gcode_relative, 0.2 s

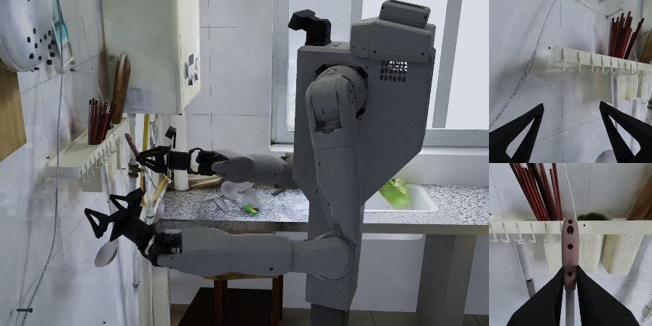R 559 318 541, 91 40 11, 40 -92 -2, 19. L 504 599 509, 92 -12 38, -13 -99 0, 89. Camera -289 1618 1078, 34 -88 -34, -93 -36 0

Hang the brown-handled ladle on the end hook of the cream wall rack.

T1 G91 G1 X10.7 Y12.7 Z-2.1 A0.5 B-0.2 C0.2 S0.0
T2 G91 G1 X0.0 Y0.0 Z0.0 A0.0 B0.0 C0.0 S89.0
